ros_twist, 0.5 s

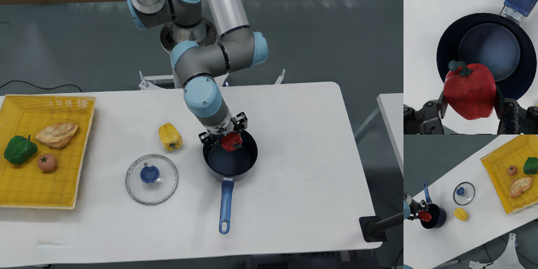R 431 386 153, -23 17 -96, 73 -62 -29, 58. Camera 827 512 1011, -39 -21 -90, -47 88 -1

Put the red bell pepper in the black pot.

twist: {linear: {x: -0.001, y: 0.000, z: 0.000}, angular: {x: 0.01, y: 0.00, z: 0.00}}
gripper: {position: 0.018}
